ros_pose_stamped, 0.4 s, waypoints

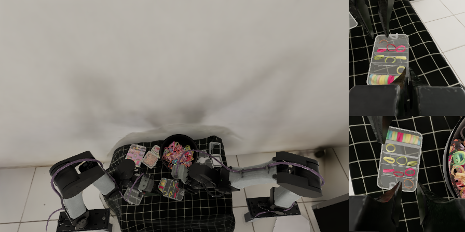R 109 -23 35, 17 73 -66, 97 -23 -1, 27. L 81 74 26, -34 -91 -24, -94 35 1, 1. Camera -137 14 993, 54 -2 -84, -7 -100 -2
right_pose: {position: {x: 0.1091, y: -0.0231, z: 0.0354}, orientation: {x: -0.716, y: -0.563, z: -0.323, w: 0.258}}
right_gripper: {position: 0.0268}
left_pose: {position: {x: 0.0814, y: 0.0743, z: 0.0264}, orientation: {x: 0.452, y: -0.647, z: 0.348, w: 0.507}}
left_gripper: {position: 0.0009}

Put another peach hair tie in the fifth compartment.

right_pose: {position: {x: 0.1296, y: -0.0239, z: 0.1124}, orientation: {x: -0.787, y: -0.504, z: -0.282, w: 0.220}}
right_gripper: {position: 0.0337}
left_pose: {position: {x: 0.0816, y: 0.0743, z: 0.0264}, orientation: {x: 0.452, y: -0.647, z: 0.348, w: 0.507}}
left_gripper: {position: 0.0000}
